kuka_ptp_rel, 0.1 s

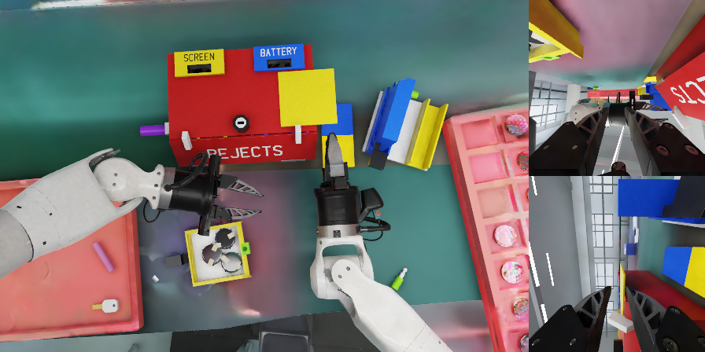R joints -96 -64 46 -101 113 -42 16, 437 -80 122, 100 6 0, 0 0 -100, 24. L joints 5 -43 48 -85 114 39 41, 321 55 101, -12 -93 -35, 99 -13 1, 26. Camera 301 -1 868, 9 5 -99, 0 -100 -5

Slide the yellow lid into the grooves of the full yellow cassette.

R: PTP_REL {A1 -0.75, A2 -0.73, A3 0.96, A4 0.26, A5 -0.77, A6 0.80, A7 -0.08}
R: GRIP(24.3)
L: GRIP(26.6)
